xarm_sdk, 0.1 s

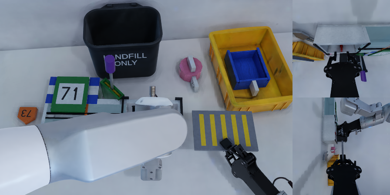R 454 -202 105, 85 53 1, -1 0 100, 6. L 558 -49 89, 57 -3 -82, 6 100 0, 39. Camera 203 -19 744, 51 -2 -86, -4 -100 0
right.set_servo_cartesian([454.0, -202.0, 105.0, 89.6, 0.1, 121.8])
right.set_gripper_position(73)
left.set_servo_cartesian([558.4, -49.5, 89.5, 180.0, 34.6, 176.6])
left.set_gripper_position(471)

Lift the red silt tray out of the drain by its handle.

right.set_servo_cartesian([454.0, -202.1, 104.8, 89.6, 0.1, 121.8])
right.set_gripper_position(0)
left.set_servo_cartesian([564.2, -49.6, 79.5, 180.0, 35.1, 176.1])
left.set_gripper_position(345)
